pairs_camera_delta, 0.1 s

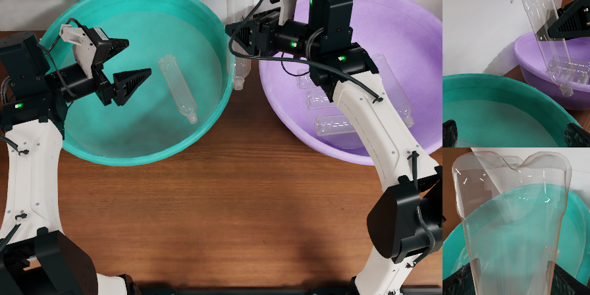R 35 -233 711, -83 -34 43, 55 -49 68, 49. L -163 -165 689, 80 -45 40, 59 74 -33, 77. Camera 900, -2 -37 -93

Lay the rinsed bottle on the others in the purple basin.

R: position x=+37 y=-4 z=-21 rotation rx=+2.5 ry=+8.6 rz=-1.8 grip=-43 | L: position x=+1 y=+3 z=-1 rotation rx=+0.6 ry=+1.0 rz=+1.3 grip=+1
